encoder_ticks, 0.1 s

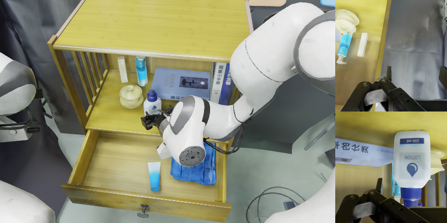R joints -7 29 45 -137 -157 132 146, 493 75 249, 81 39 -45, -44 90 -3, 88. L joints -15 -54 24 -163 -137 202 142, 338 424 440, 75 6 -66, -17 98 -9, 70. Camera -127 -38 960, 65 8 -75, 13 -99 0
1967,2375,2564,488,267,3547,3709,88,1882,1436,2316,189,491,4351,3662,70

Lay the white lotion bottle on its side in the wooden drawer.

1962,2401,2568,501,241,3538,3725,87,1882,1436,2316,189,491,4351,3662,70
